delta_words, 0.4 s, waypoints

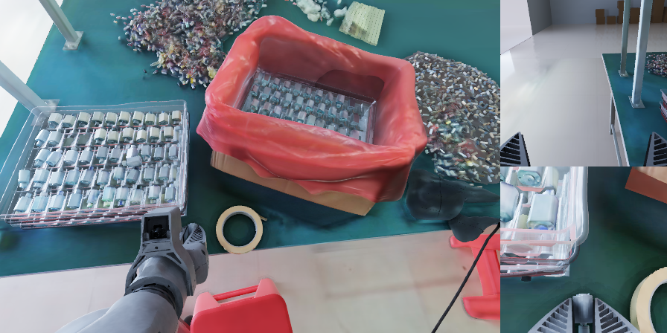R -98 518 101, -2 86 51, 99 -4 10, 18. L -696 271 -94, -12 35 93, 99 3 12, 119. Camera 547, 5 89 45, 100 -6 0

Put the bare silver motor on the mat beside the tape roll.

R right 2 down 5 away 1 tipaway 0 close 6
